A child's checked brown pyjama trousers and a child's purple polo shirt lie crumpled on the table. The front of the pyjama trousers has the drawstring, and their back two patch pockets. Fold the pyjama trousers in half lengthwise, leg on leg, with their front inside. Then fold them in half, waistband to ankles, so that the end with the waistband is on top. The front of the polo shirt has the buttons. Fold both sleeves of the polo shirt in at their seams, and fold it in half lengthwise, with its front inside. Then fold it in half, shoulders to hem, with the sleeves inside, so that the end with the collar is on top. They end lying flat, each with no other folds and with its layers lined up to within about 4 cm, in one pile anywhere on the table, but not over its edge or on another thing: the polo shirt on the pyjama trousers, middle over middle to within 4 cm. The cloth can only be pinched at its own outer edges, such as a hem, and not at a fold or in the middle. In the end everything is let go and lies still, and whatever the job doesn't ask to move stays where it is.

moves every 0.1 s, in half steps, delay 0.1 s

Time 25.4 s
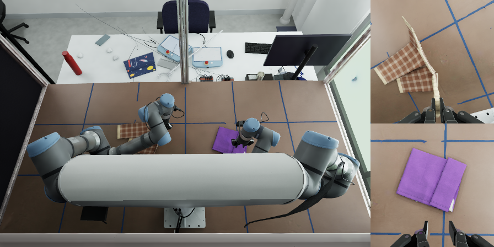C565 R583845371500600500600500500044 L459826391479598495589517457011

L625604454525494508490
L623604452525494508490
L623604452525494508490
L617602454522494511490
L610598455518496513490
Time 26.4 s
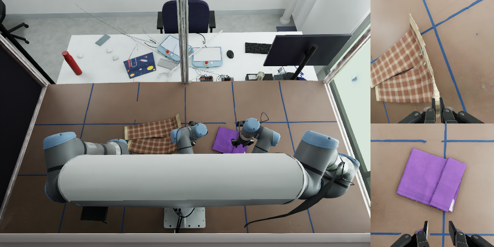C565 R583845371500600500600500500044 L491854380464592513586539467011

L576584467511500527490
L575582468511500527490
L575582468510500525490
L564572471509500524490
L554560475508502519490
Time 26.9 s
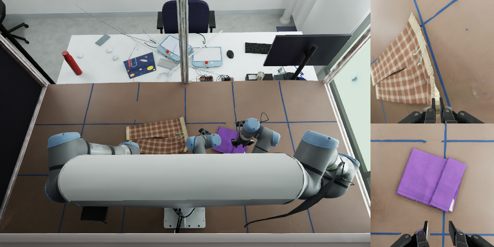C565 R583845371500600500600500500044 L502867376451585518580552470011

L539542481506502513490
L524526486502502509490
L515514490
L509508492
L506504495
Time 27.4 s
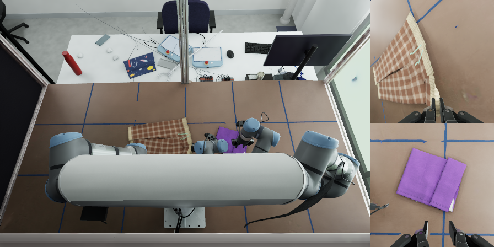C565 R583845371500600500600500500044 L506872374446582520576557471011

L503502495
L503502495
L502502496
hold
hold
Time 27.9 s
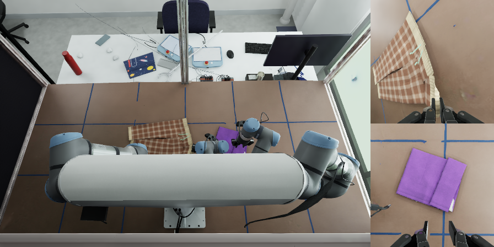C565 R583845371500600500600500500044 L507872373446582520576558470011

hold
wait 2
L498498501502498499524
L498498501502498499524
L498498501502500499524
L498500501500500500524
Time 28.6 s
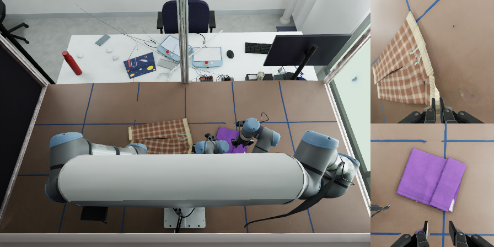C565 R583845371500600500600500500044 L507872373447582520577557471014

L497502503500500500521
hold
hold
hold
hold
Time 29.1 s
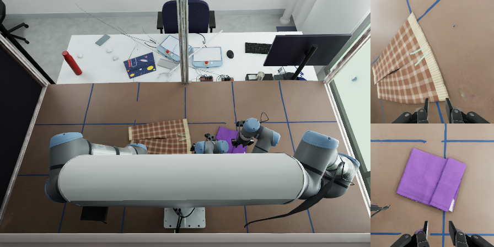C565 R583845371500600500600500500044 L507872373447582521577557471035

hold
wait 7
L511482494
L521466491
L504432492495500484500
L485402494488500466500
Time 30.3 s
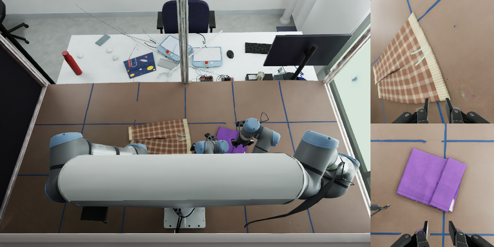C565 R583845371500600500600500500044 L507870373447582520577557471035

L443380499479498445508
L401370510474498429508
L368376514474498429509
L346384516476500435509
L325404515480500447505
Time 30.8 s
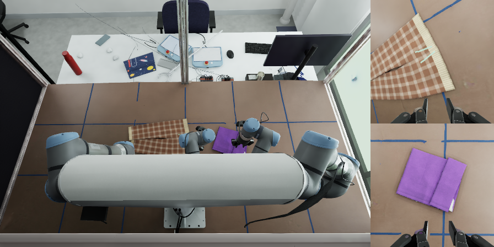C565 R583845371500600500600500500044 L496853375474596509590528467043

L312420515485500458500
L301436514487500464500
L296444515491500469500
L321456513493500475500
L347464510494500479500
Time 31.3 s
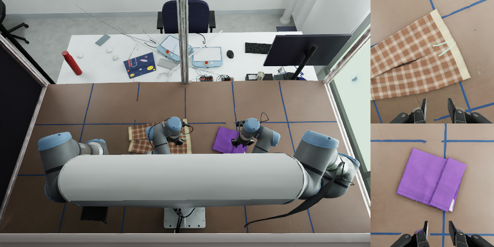C565 R583845371500600500600500500044 L467843377494600502594506466044

L394474506496500485500
L436482503498500491500
L464490500
L484494500
L492496499
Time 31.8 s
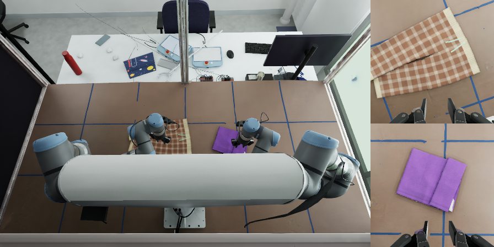C565 R583845371500600500600500500044 L455840378500600500594501466044

L497496500
hold
hold
hold
hold
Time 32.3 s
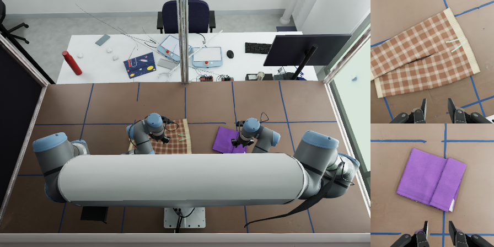C565 R583845371500600500600500500044 L454840378500600500594500466044

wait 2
R478502518500488500500 L486504511500486500500
R457504532500478500500 L473508521500474500500
R421508561500460500500 L450514543499450498500
R390510583500444500500 L428520558498430501500
R367510602500432500500 L413524570498416501500
R352510613500426500500 L403524578498408501500
R343510618500422500500 L399526581500402500500
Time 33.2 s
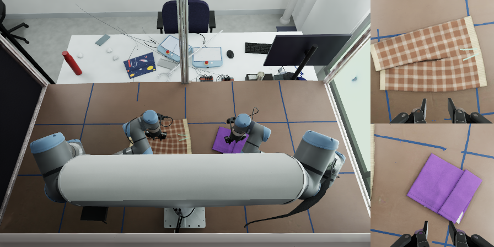C565 R569847381500600500597500526044 L445842385500600500600500497044

R340510621500420500500 L397526583500400500500
R339510622500420500500 L396528584500400500500
R339510622500418500500 L396530584500400500500
R340514623500418500500 L397532583500400500500
R342518622500418500500 L399536581500398500500
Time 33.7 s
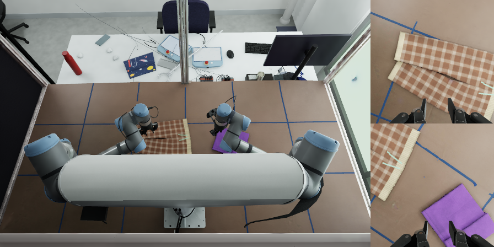C565 R545849399500600500578500563044 L430846398500600500589500546044

R343526621500420500500 L399542581500400500500
R343534618501422502500 L397548580500400500500
R345544617501422502500 L397554580500404500500
R348554617501424502500 L397562580500406500500
R349562616500424500500 L399568579500406500500
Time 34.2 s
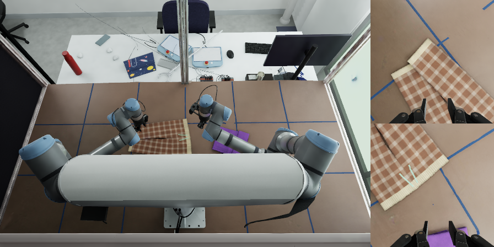C565 R521854417500600500546500589044 L416852410500600500554500584044

R350570613500426500500 L399574579500406500500
R350576610500426500500 L401580577500406500500
R350580607500426500500 L401582577500408500500
R361584599500428500500 L408588571500412500500
R372588593500432500500 L416590565500418500500
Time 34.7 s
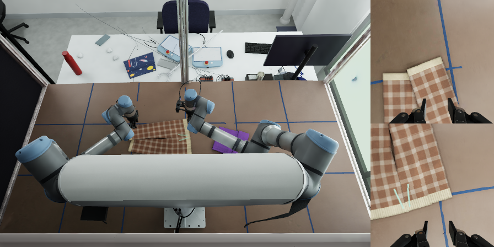C565 R499866434500600500509500600044 L402864422500600500509500600044

R403596568500450500500 L436600549500438500500
R432604547500466500500 L455606534500458500500
R462600526500480500500 L473602521500476500500
R479594512500490500500 L485596510500488500500
R488574504 L494578502
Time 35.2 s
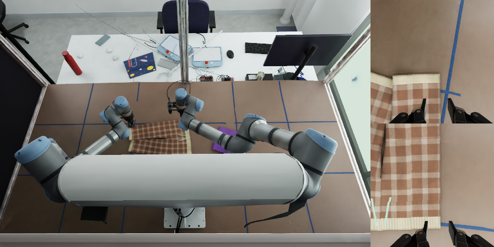C565 R488881443500600500488500599044 L393878428500600500483500599044

R493556501 L497560500
R496536498 L500540500
R497520500 L502526499
R497510500 L502514499
R497504500 L502508499
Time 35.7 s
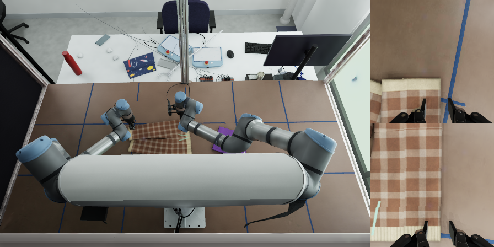C565 R487887443500600500487500599044 L393885428500600500482500598044

L500506497
L500504497
hold
hold
hold
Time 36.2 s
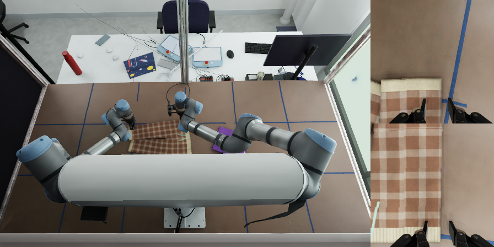C565 R487887443500600500487500599044 L393886428500600500482500598044

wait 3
R500500500500500500460 L498500501500500500460
R500500500500500500460 L498500501500500500460
R500500500500500500460 L500498500500500500460
L500498500
R500500500500500500463 L500498500500500500465
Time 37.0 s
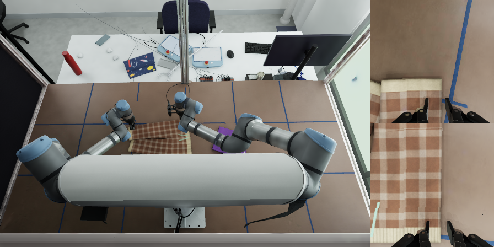C565 R487887443500600500487500599022 L393886428500600500482500598020

R500500500500500500478 L501498502500500500481
R500500500500500500488 L501498502500500500489
R500500500500500500488 L501500502500500500489
R500500500500500500488 L501500502500500500489
hold
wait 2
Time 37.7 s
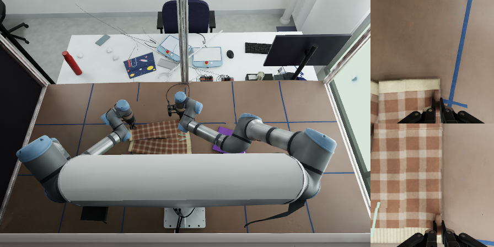C565 R487887443500600500487500599012 L393886428500600500482500598011

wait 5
R505482496500502500490 L503482503500504500490
R509462492500504500490 L506466508500508500490
R517430486500508500490 L513436513500514500490
R529406482500510500490 L519412518500518500490
R535388470501512502490 L523396510500520500490
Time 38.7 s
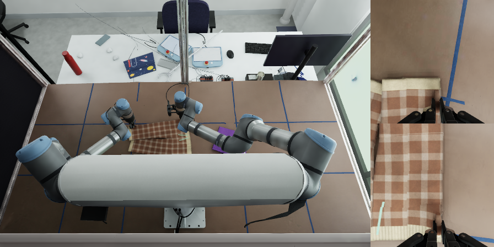C565 R487882441500600499488501599012 L394881429499600500486500599011

R537378457501512504490 L526388500500522500490
R538378442501512504490 L526384487500522500490
R536378430502512506490 L526384474502522499490
R533386417505512506490 L523390461504522499490
R531394408508512507490 L521396450509520498490
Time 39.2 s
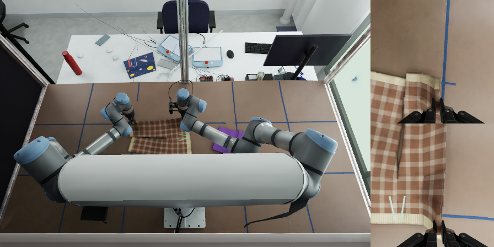C565 R491865433498600500494500600012 L398864428500600500497500600011

R530404397512512506490 L518404439512520498490
R525414388513512507490 L517410432516520500490
R522430377518512506490 L513426418520518499490
R517446371521510507490 L512442406523516500490
R515462365523510507490 L509460396524514498490
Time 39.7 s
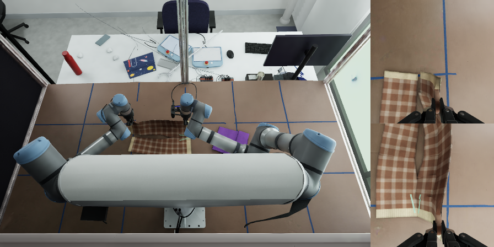C565 R495851417495600508500492600012 L400851419501600508507492599011

R511474360525510506490 L505472388526512497490
R508496360528508506490 L501492383529510497490
R505512363529508507490 L498510379530508496490
R502530365531506506490 L494530377533504497490
R502544368533504506490 L491544377535502495490
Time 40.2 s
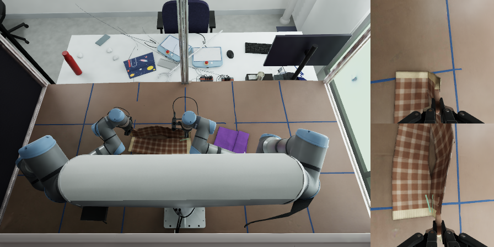C565 R496850396492597522505479598012 L400850402502597522512478597011

R499562378533504506490 L489562388536502494490
R499576388535504508490 L490576398536500494490
R498594404533504509490 L492594417536500494490
R499608419534504511490 L493608431536500494490
R500602439529504510490 L495602453529500495490
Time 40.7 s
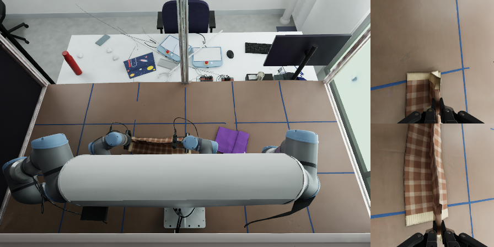C565 R495861379489592539508462592012 L399861387505591540512460591011

R502594458525504508490 L495594468525500496490
R504568473515502506490 L497566480516500497490
R503544485511502504490 L498542488509500498490
R504524492 L499524493
R503514497 L499512496
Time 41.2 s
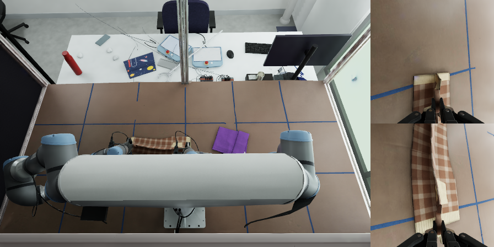C565 R495872374486587548511453588012 L398872384506587549511451586011

R504508499 L497506497
R503504500 L499504498
R503504500
hold
hold
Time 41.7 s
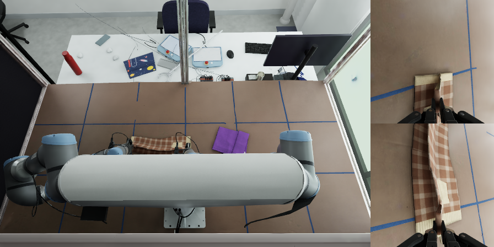C565 R495873374486586549511453587012 L398873383507587549511450586011

hold
hold
hold
hold
R500498500500500500523 L500500500500500500525
R500498500500500500523 L500500500500500500525
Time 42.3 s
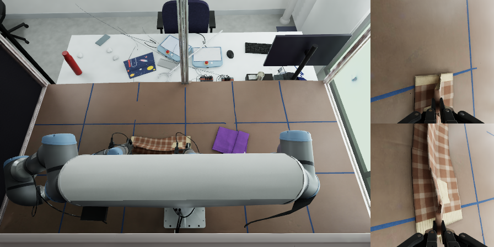C565 R495873374486586549511453587012 L398873383506587549511450586011

R500498500500500500523 L500498500500500500525
R500498500500500500523 L500498500500500500525
R498498501500500500522 L500498500500500500521
R498498501500500500506
hold
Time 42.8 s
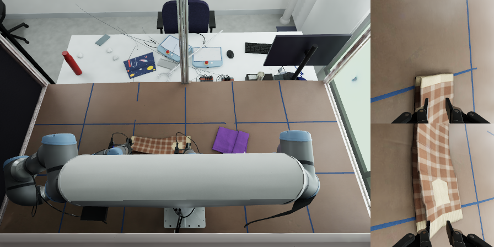C565 R495873374487586548511453587035 L398873383506587549511451586036

hold
hold
hold
hold
hold
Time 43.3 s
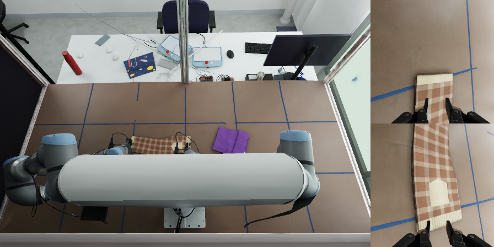C565 R495873374487586549511453587035 L398873383506587549511450586035

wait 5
R505482491 L500484490
R508466481 L501466482
R531440478491522505500 L525438483495520507500
R553420473483546508500 L550416486489540512500
R576406477474570513505 L579400496482564519505
R597398484467590516505 L599388508476580524505
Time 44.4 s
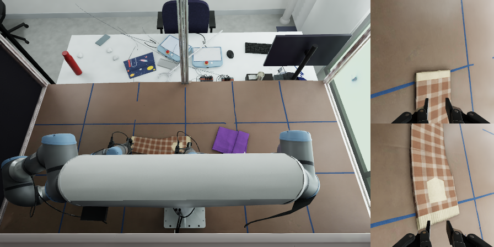C565 R499865371490588546522457588035 L401865381508588546521453586035

R611398488464602519508 L618388513473590527508
R621404488462608520508 L627390518471596528508
R634414485464606519507 L643404518471594528507
R649426481465602518500 L656416518472590525500
R666448474467594516500 L675438516473584524500
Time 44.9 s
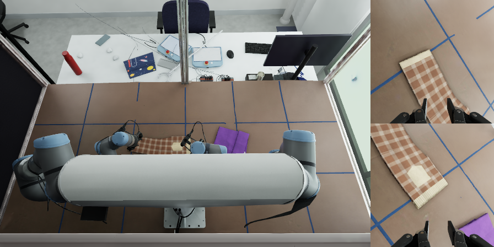C565 R516851370501595531568477570043 L420850384512595528565472571043

R681464470468590515500 L688456513475580523500
R690478465468586515500 L696474514476576522500
R696488463470584514500 L703484514476574522500
R698492462470584514500 L708490513476574522500
R698496462470582514500 L709494511478574523500
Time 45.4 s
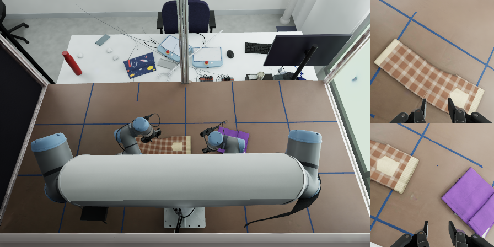C565 R544847365504599513594492534044 L448845386508599511590488541044

R673496466474572513500 L684496506479564519500
R647496472479560512500 L657496504483554517500
R599496480485542507500 L609496502488538510500
R561496487491526505500 L570498500492524506500
R532498492494514502500 L539500497495514504500
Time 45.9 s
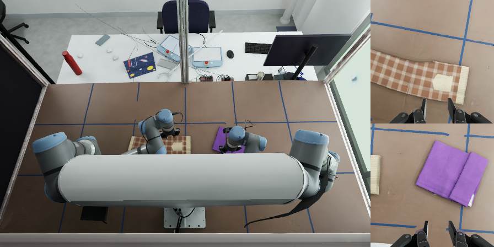C565 R566847361501600501600499503044 L471845388501600501599499515044

R517498496498508501500 L520500497498506501500
R509500498 L510500497
R504500499 L506500498
L504500499
hold
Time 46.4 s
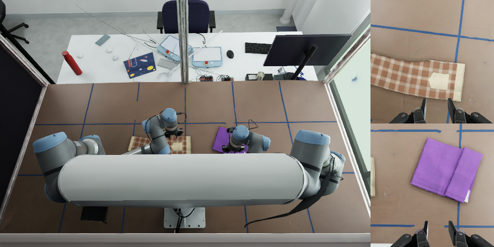C565 R568847361500600500600500500044 L474845388500600500599500512044

hold
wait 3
L517518496500502500500
L536534494
L571566489500508500500
L600590487500510500500
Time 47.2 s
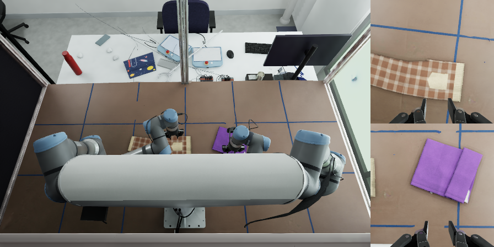C565 R568846361500600500600500500044 L476847387500600500599500511044

L621608485500512500500
L634618482500514500500
L629624481500512500500
L619626482500512500500
L588624485500508500500
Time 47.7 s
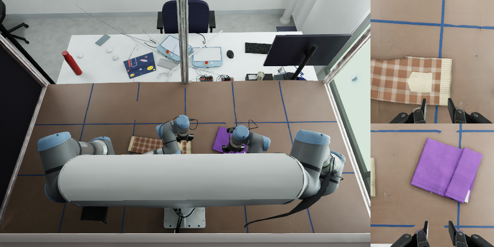C565 R568847361500600500600500500044 L494864385500600500600500505044

L561622490500506500500
L536610494
L519596498
L509574498
L504554499
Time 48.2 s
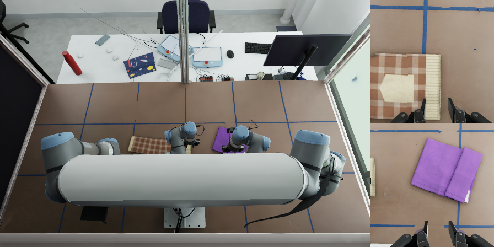C565 R568847361500600500600500500044 L502881384500600500600500502044

L503534500
L503520500
L503510500
L502504499
L502502499
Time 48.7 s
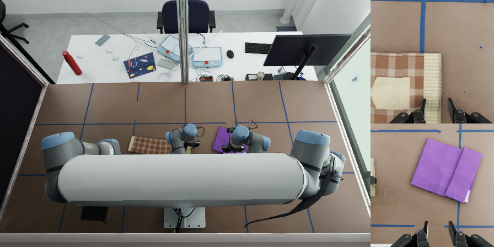C565 R568847361500600500600500500044 L502885384500600500600500502044

hold
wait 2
L500500500500500500460
L500500500500500500460
L498500501500500500460
hold
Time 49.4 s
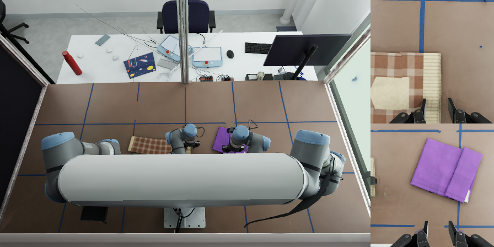C565 R568847361500600500600500500044 L502885384500600500600500502036

L500500500500500500465
L500500500500500500480
L500500500500500500489
L500500500500500500489
L500500500500500500489
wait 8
L494478502
L490454503
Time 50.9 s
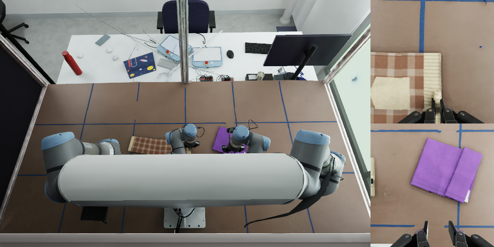C565 R568847361500600500600500500044 L502885384500600500600500502011

L481416502500502500490
L471384505
L458364505500504500490
L447352507
L434348507500506500490
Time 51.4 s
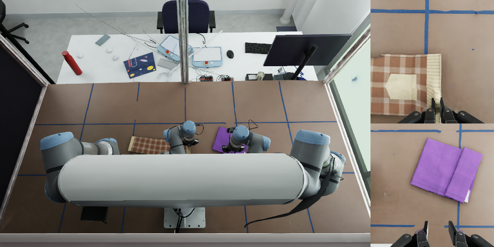C565 R568847361500600500600500500044 L499870384500600500600500501011

L422348509
L408356510500506500490
L398362510
L385372510500506500490
L375382511
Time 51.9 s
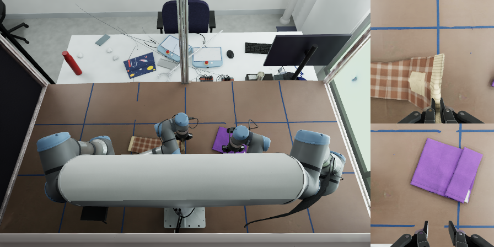C565 R568847361500600500600500500044 L487849385500600500600500498011

L364394512500506500490
L356404513
L348422515500506500490
L340434515
L336452516500506497490
